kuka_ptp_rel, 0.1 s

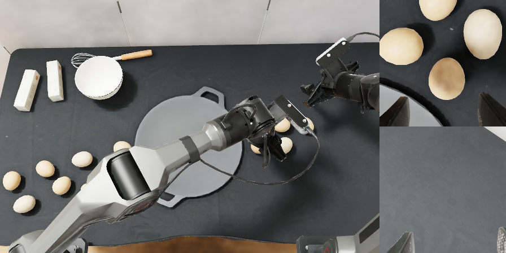R joints -14 110 -61 61 24 -107, 449 -332 87, 56 24 -79, 59 -79 18, 59. L joints -60 140 -123 3 61 -8, 288 -172 93, 18 -23 -96, -80 -60 0, 51. Camera -2 -8 866, 38 2 -92, -1 -100 -2

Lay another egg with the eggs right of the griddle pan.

R: PTP_REL {A1 1.00, A2 -0.43, A3 0.58, A4 -0.26, A5 0.14, A6 0.40}
R: GRIP(59.9)
L: PTP_REL {A1 1.05, A2 -4.89, A3 8.23, A4 0.70, A5 -1.14, A6 -2.50}
L: GRIP(50.1)
